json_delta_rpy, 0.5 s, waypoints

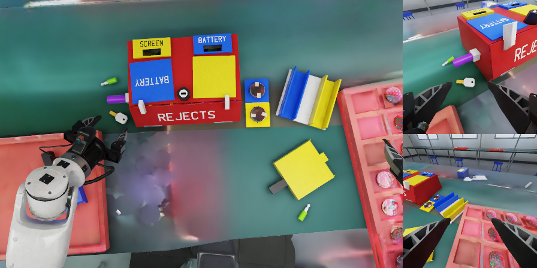R 356 -407 171, 76 31 -57, 37 -93 -1, 82. L 396 281 64, 64 -27 -72, -41 -91 -3, 75. Camera 301 -1 868, 9 5 -99, 0 -100 -5

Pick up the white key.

{"left": {"position": {"x": 8.2, "y": 17.7, "z": -23.8}, "rotation": {"roll": 1.5, "pitch": 6.4, "yaw": -4.0}}}
